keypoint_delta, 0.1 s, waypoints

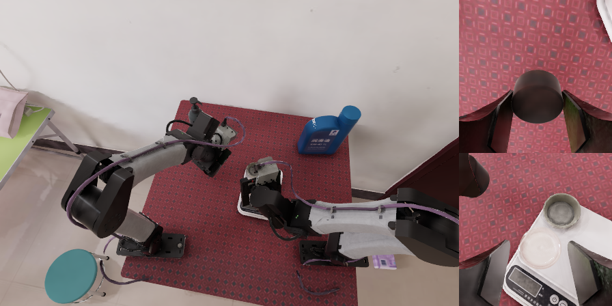R 76 772 328, -31 42 85, 95 6 32, 70. L -63 790 402, 33 89 33, 71 0 -71, 56. Camera 864, 0 87 49, 100 0 0

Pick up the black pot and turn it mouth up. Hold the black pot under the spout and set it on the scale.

R517468505479484493494531488 L501451510553433550582436534
